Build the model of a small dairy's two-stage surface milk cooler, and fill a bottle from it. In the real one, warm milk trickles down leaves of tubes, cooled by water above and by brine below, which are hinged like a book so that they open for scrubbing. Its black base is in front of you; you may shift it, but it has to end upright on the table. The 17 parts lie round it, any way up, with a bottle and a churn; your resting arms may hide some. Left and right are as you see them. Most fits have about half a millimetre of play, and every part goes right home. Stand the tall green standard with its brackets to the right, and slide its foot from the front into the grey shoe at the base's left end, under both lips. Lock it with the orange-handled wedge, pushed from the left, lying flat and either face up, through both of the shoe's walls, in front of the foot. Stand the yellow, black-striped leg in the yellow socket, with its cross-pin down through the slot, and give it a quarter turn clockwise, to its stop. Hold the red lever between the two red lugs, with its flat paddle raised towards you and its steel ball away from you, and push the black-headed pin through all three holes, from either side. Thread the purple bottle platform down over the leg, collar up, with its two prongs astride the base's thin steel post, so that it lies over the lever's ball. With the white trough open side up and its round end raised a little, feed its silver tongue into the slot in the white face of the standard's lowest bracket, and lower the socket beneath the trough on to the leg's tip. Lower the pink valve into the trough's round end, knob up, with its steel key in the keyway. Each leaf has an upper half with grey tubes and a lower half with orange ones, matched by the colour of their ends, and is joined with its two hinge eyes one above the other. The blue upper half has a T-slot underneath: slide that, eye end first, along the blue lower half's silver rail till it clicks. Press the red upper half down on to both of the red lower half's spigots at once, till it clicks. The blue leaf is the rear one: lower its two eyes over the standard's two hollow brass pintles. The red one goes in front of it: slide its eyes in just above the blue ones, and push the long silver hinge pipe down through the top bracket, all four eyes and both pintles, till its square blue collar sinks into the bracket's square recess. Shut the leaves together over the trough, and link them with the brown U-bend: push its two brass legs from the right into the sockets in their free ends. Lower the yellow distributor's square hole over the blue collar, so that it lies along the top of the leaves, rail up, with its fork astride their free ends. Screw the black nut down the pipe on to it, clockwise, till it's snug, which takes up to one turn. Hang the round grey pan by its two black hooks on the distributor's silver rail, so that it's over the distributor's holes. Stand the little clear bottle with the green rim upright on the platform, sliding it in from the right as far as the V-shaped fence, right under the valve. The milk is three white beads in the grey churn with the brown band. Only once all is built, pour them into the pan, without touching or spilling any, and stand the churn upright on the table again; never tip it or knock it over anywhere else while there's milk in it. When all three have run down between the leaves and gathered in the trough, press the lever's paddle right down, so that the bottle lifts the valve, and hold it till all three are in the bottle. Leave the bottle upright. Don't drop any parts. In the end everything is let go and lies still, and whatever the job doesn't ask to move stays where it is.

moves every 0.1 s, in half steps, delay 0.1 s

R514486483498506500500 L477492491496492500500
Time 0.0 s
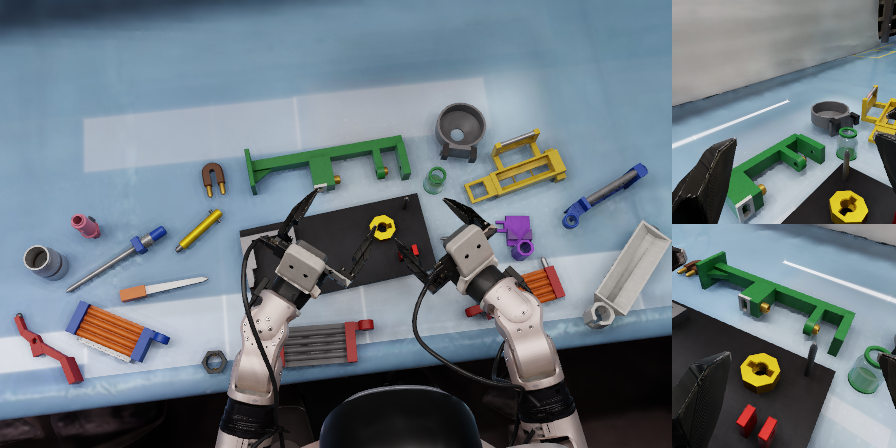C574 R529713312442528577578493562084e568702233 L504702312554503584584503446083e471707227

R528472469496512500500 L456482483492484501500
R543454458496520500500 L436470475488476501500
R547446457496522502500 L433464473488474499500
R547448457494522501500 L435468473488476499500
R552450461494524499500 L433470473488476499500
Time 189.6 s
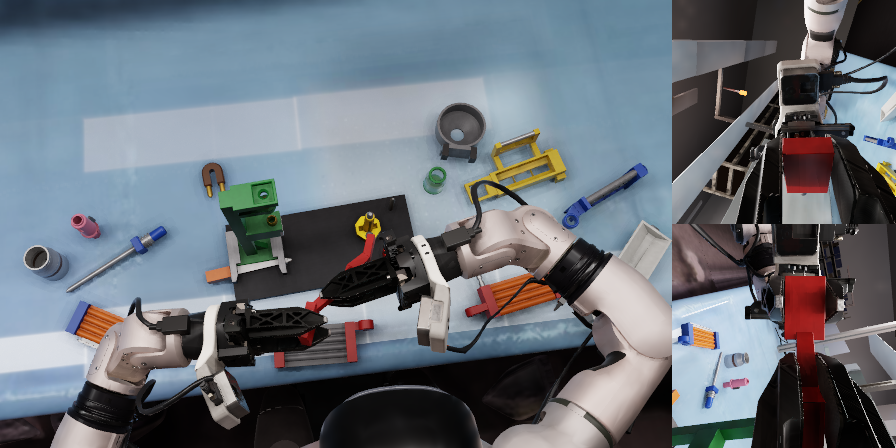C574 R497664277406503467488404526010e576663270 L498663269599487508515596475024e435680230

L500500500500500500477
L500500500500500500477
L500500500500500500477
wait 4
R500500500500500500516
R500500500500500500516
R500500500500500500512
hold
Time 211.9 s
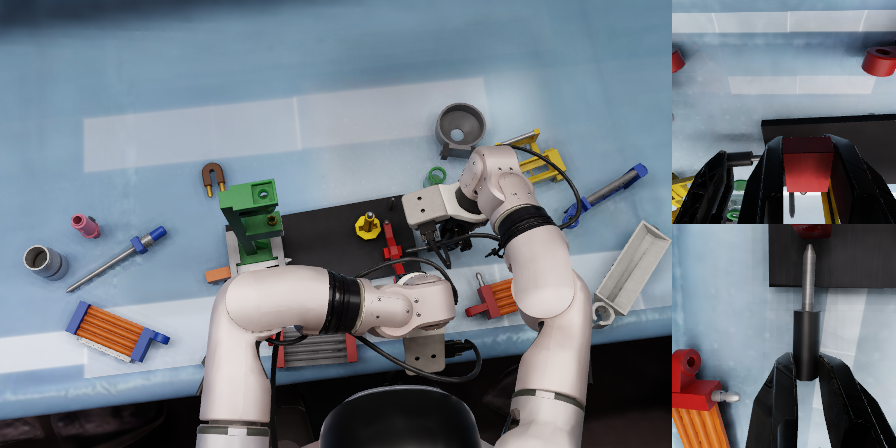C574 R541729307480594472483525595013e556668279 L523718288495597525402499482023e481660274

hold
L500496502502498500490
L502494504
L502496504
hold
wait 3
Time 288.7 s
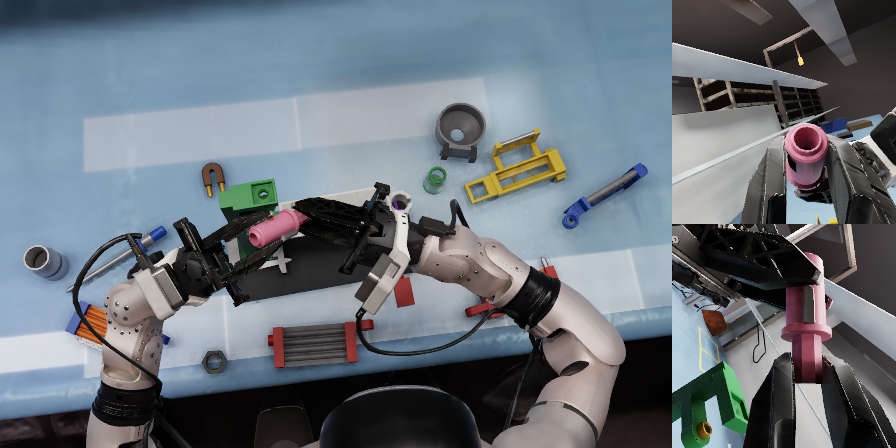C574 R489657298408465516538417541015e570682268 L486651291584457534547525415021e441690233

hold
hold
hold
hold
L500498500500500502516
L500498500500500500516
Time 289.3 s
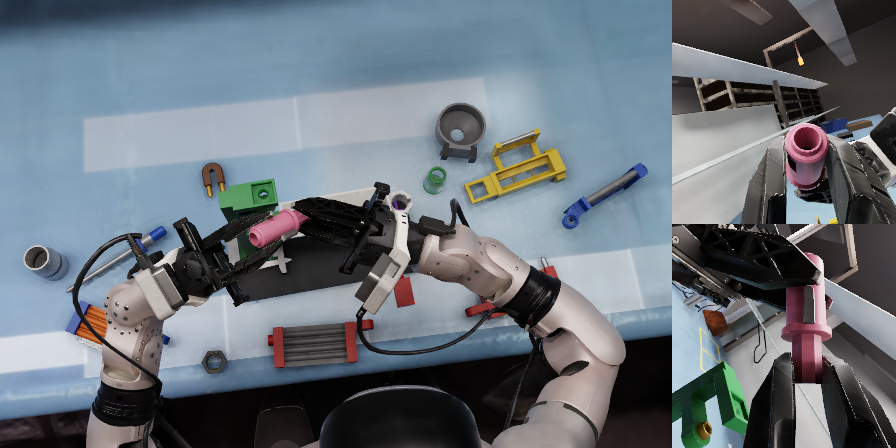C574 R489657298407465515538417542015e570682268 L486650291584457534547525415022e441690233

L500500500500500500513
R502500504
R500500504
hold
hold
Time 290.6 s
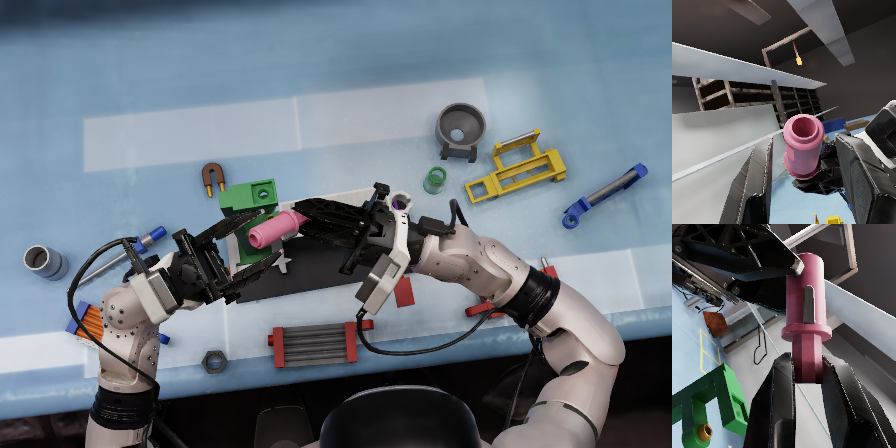C574 R489657298407465515538417542015e569682268 L484652290584457534547525415036e441690232

L478506496
L482506496
L480508496
L483508494
L480508496
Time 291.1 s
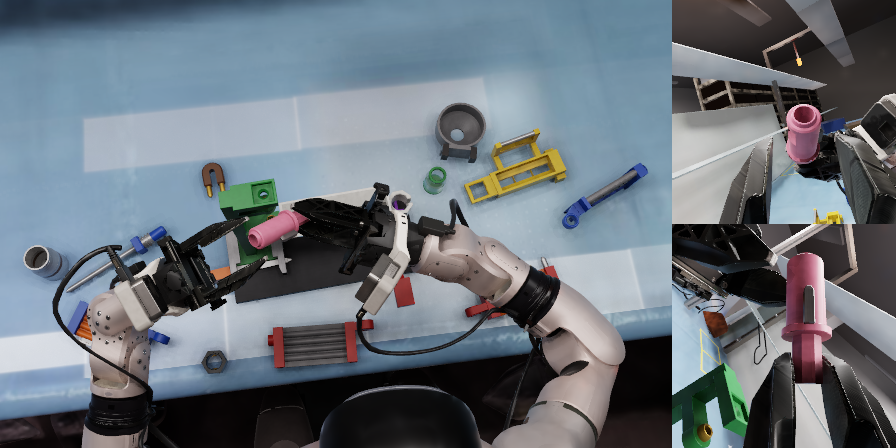C574 R489657298407465515538417542015e569682268 L480653288584457534547525415036e441690230

L482506496
L488504499
L492502499
L496500502
L496502502
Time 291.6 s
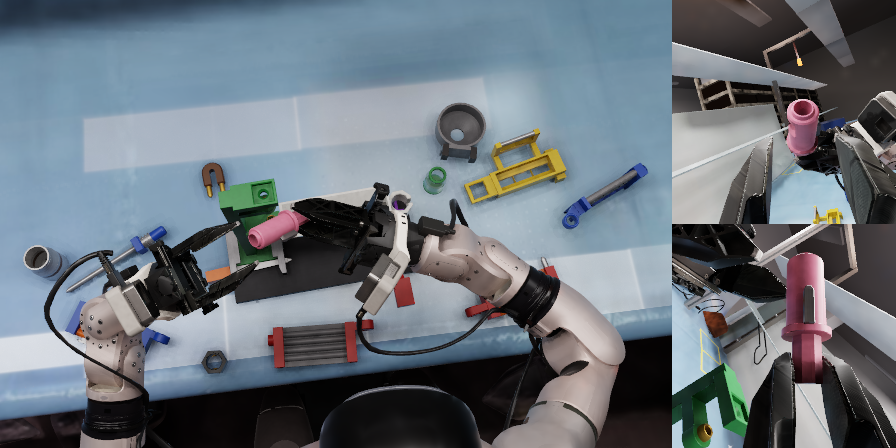C574 R489657298407465515538417542015e569682268 L478654288584457534547525415036e441690228

L496502502
L496502502
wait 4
R505502511514500498490 L516522502492494503500
R508504519531500493490 L532544503485486506500
R510506523537500492490 L548564503481482510506
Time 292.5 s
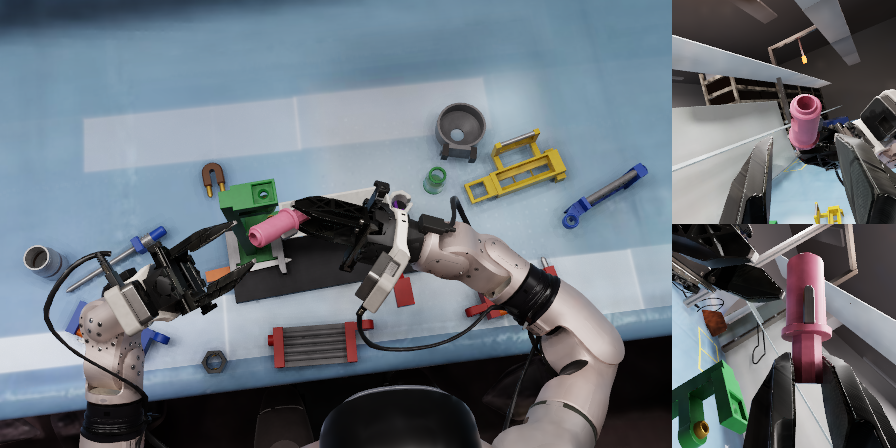C574 R489657299407466513537415538015e569681268 L478657288582458538550521416036e441690227

R512504521535500494490 L554568504481482512506
R512502519529500495490 L548560503483484512500
R512502519529500495490 L548560501483482512513
R512504519531500495490 L550566501479482512513
R512504517529500495490 L550562501481484512507
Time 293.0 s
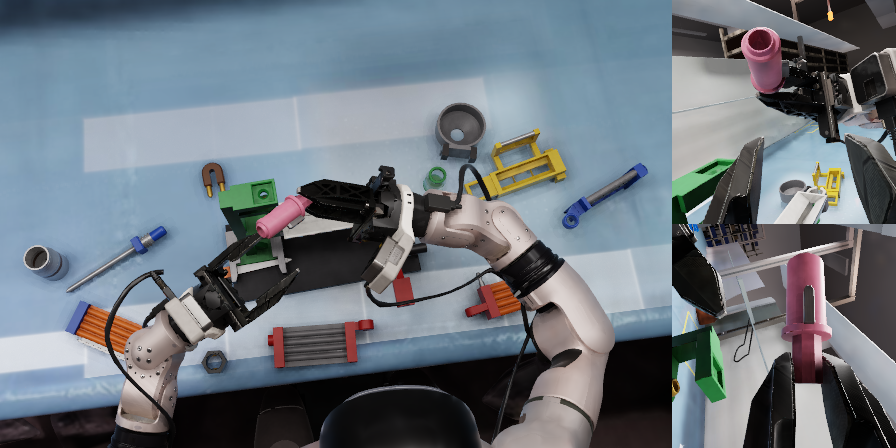C574 R490658304405468505532407515015e566678272 L487671290578472557561512422051e444693219

R512506517529498493490 L550564501481484512514
R512506517531498493490 L552568502479482512513e532524481
R512506517527498493490 L548564499481482510506e532524483
R514510516527498493490 L550564499481482512513
R514510516529498491490 L552568500479482512513
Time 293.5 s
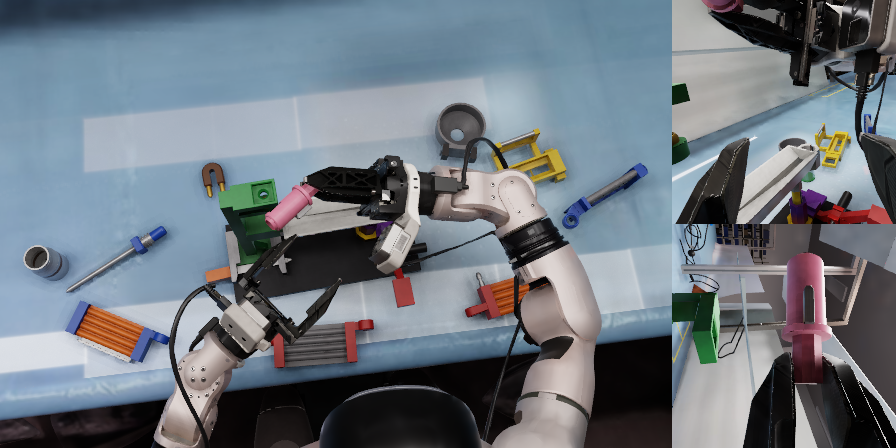C574 R492659307404473497527404494015e561673276 L496685291569489571572505431070e450697214

R513512513527498491490 L550562499479484510507
R515516514527496489490 L551562497479484510500
R515516514528496487490 L553566498479484512500
R513520511524496486490 L549556495481486510500
R515528512526496485490 L543550495483488508500
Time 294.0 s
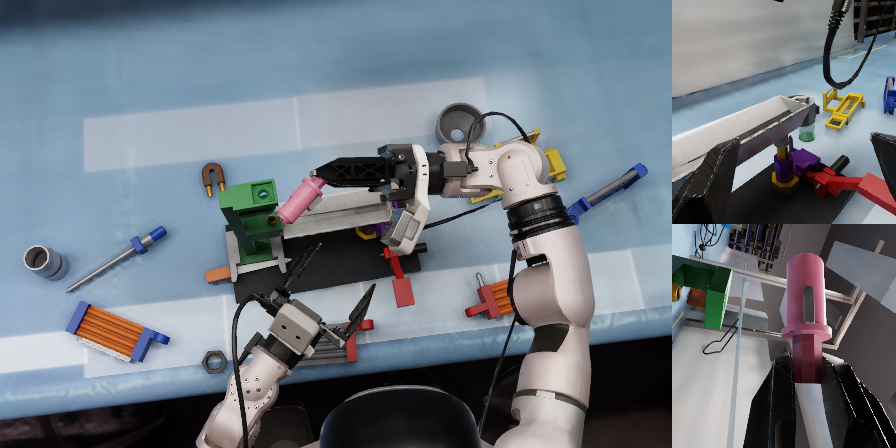C574 R495660310403480488522406473015e557665279 L505700292558507581581500442079e456701214

R517528514534494482490 L541548496485488508500
R517532512539494478490 L531530495491494505500
R521536512539492476490 L523512494
R523536511537492476490 L515500494
R523534513539492474490 L513496493
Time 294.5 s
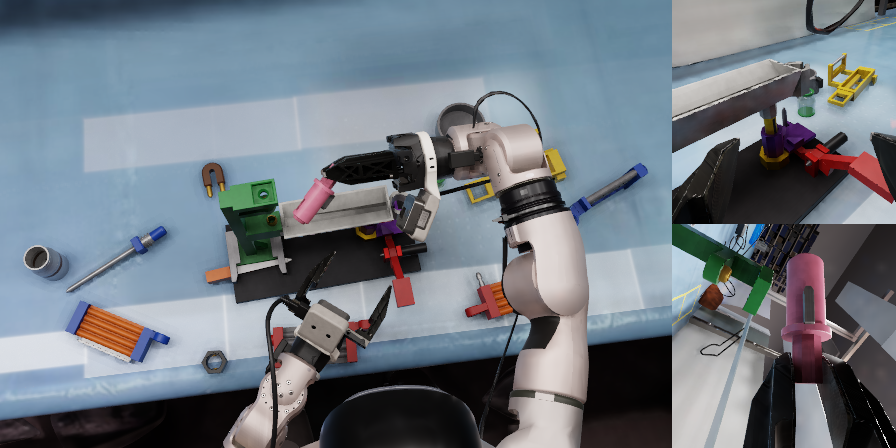C574 R497665312402496480514414451015e553659281 L509707292551516584585499448079e461703214

R523534511539492474490 L513494493
R523532511539492474490 L513494493
R525530511539492476490 L511494495
R527528511541490476490 L506494497
R525526509541488476490 L504496498
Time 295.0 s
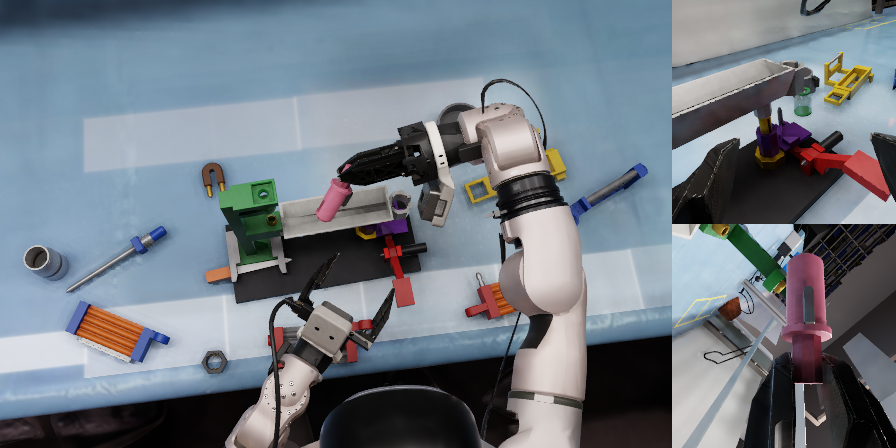C574 R502672314405519475504430429015e551656281 L511707292552516584585500447079e461703214

R527526509541486476490
R527524509539486476490e506478497
R529522509539486478490e506476497
R531520507538486480490
R535524508536486480490
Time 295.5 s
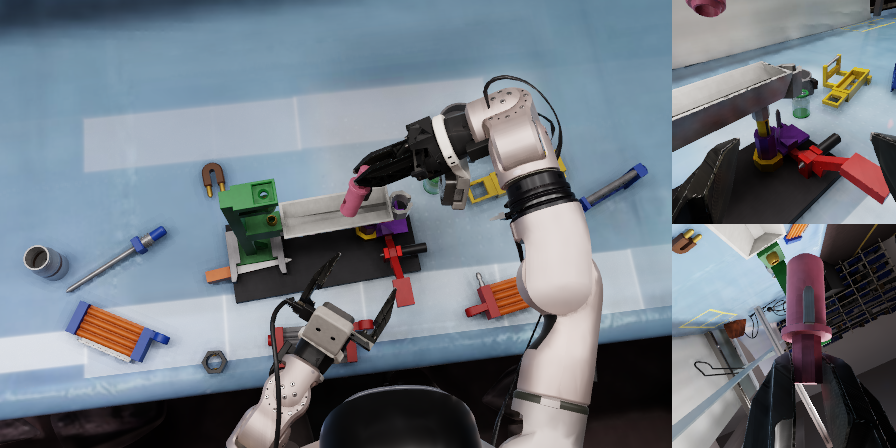C574 R507676314413541474504453412015e554652280 L511707292553516584585500447079e461703214

R533520508538486480490
R533518508541486478490
R535516508541486478490
R533518508541484478490e517472490
R531522507536484480490e513472489
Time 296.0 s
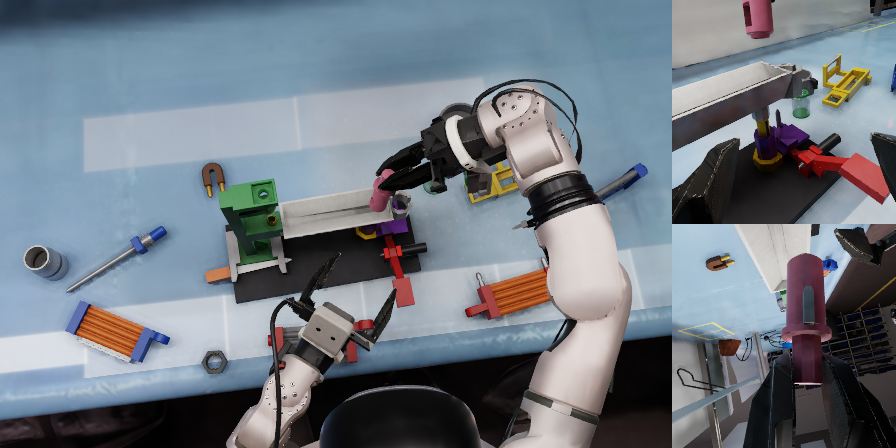C574 R513680315423560478511479403015e559650279 L511707292553516584585500447079e461703214

R531524507532488485490
R527526507523494488490
R517518508517496492490
R511516509511498493490
R509514511508502497490
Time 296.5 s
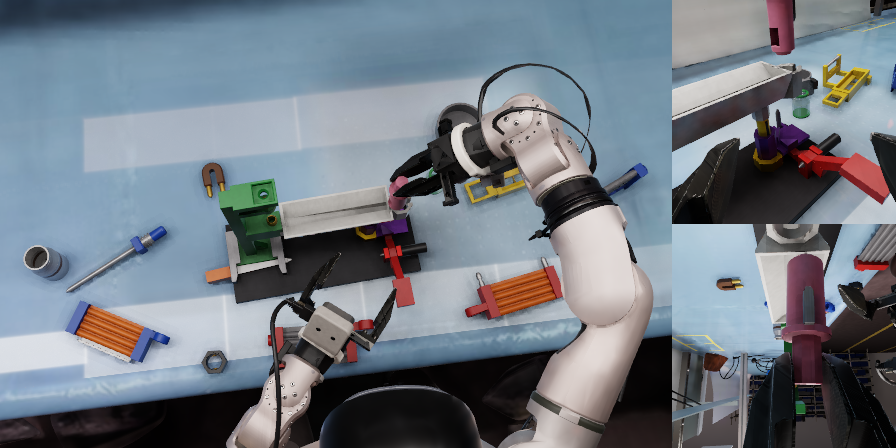C574 R518685314431570482519494402015e562646277 L511707292553516584585500447079e461703214

R509516511506502497490e496494500
R511518509506502497490e494492501
R511510511506504499490
R509504511504506500490
R505498509
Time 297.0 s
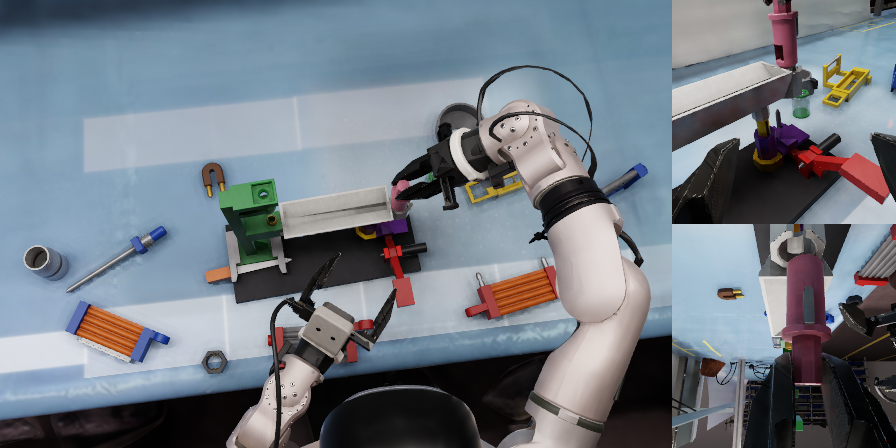C574 R519689314433572483521496402015e561646277 L511707292553516584585500447079e461703214

R505496511
R505494511
R505494511504504500490
R505496509
R503498506
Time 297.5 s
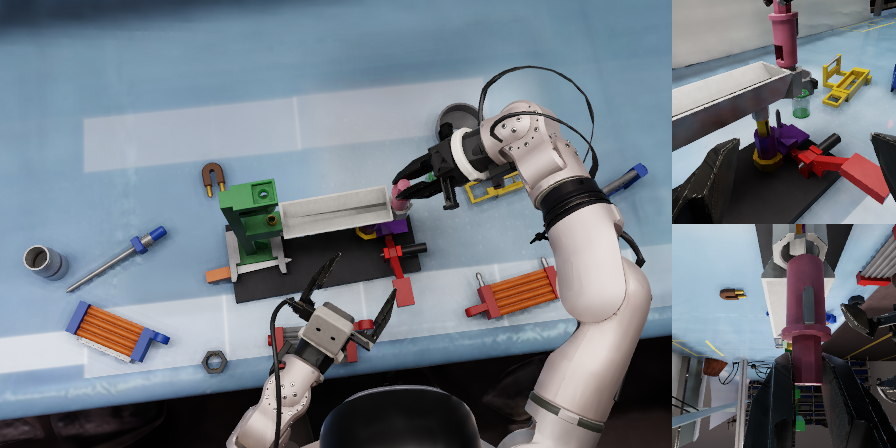C574 R519689315432572484519497402015e561646277 L511707292553516584585500447079e461703214

R502498504
hold
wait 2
R500504500
R500508500
R500510500
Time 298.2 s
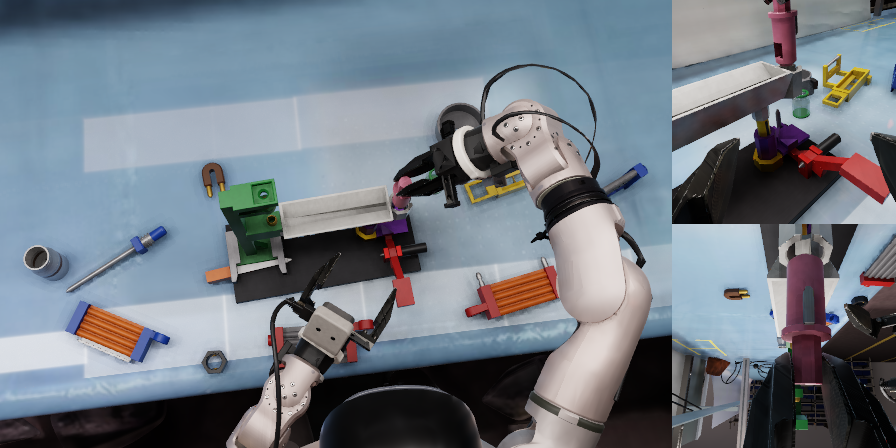C574 R519689315432572486519498402015e561646277 L511707292553516584585500447079e461703214

R500514498
R500516498
R498518498500498500490
R498514496
R500508498
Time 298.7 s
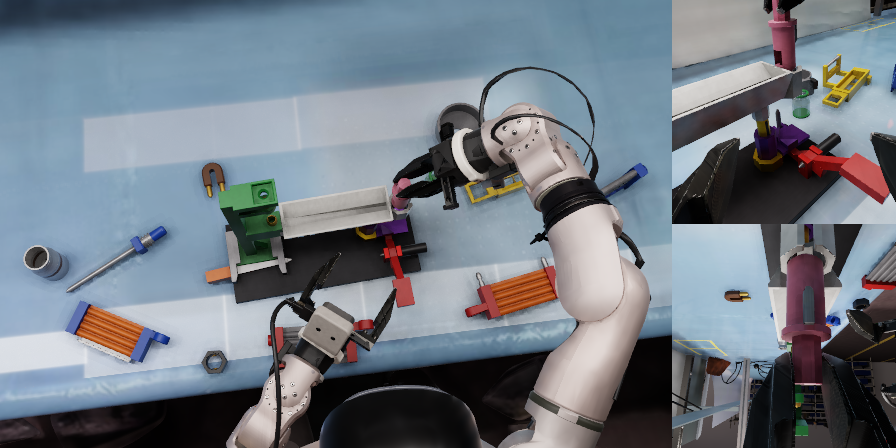C574 R519691316432572486519499402015e561647277 L511707292553516584585500447079e461703214

R502506498
R502506498
R502506498
R500506496
R500504498
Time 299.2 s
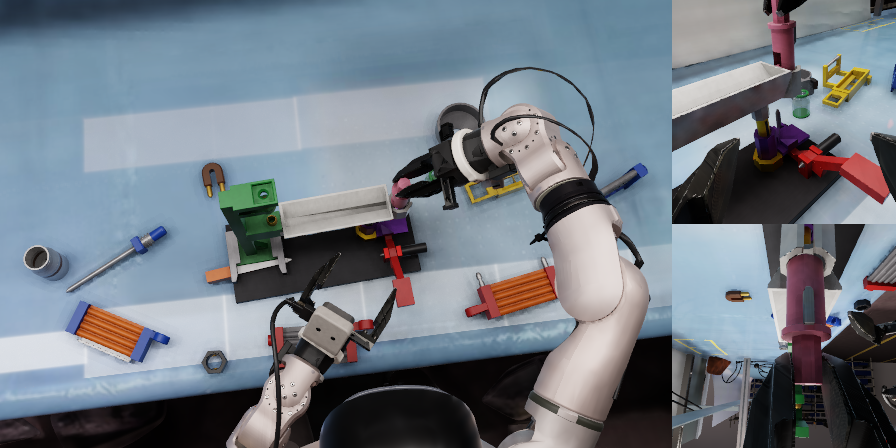C574 R519691316432572486519499402015e561647278 L511707292553516584585500447079e461703214

R500504498
hold
hold
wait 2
R500508500
R500514498
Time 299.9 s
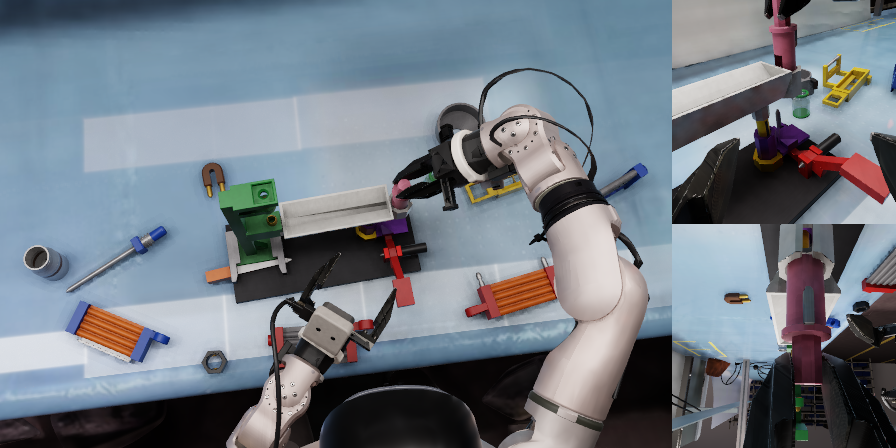C574 R519692316432572486519499402015e561648278 L511707292553516584585500447079e461703214

R500518500500498498490
R500518500
R500514500
R502512500500498500490
R500512500
